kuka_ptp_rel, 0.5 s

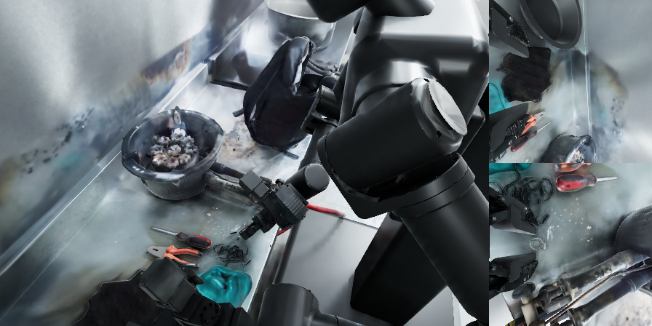R joints -20 -13 90 -93 -79 -20 -88, 237 29 16, 45 -16 -88, -34 -94 0, 36. L joints 48 22 39 -140 34 40 -17, 324 395 230, 81 -12 -58, -14 -99 1, 82. Camera 59 544 844, 25 -66 -71, -93 -36 1

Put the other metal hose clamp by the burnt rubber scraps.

R: PTP_REL {A1 13.60, A2 -3.09, A3 -17.97, A4 -15.10, A5 10.10, A6 24.94, A7 -1.30}
R: GRIP(37.0)
